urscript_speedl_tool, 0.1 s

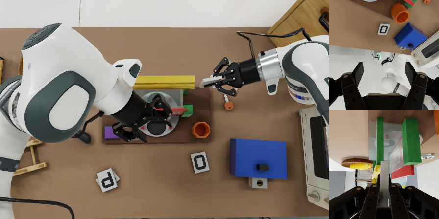R 138 696 180, -86 49 -15, 17 0 -99, 11. L -25 565 14, 48 78 -40, 83 -25 51, 77. Camera 870, -1 99 13, 100 1 0

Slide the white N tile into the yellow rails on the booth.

speedl(in_tool([-0.014, -0.005, 0.027, 0.00, 0.00, 0.00]), a=5) # right
rq_move(255) # right
speedl(in_tool([0.000, 0.000, 0.000, 0.00, 0.00, 0.00]), a=5) # left
rq_move(31) # left
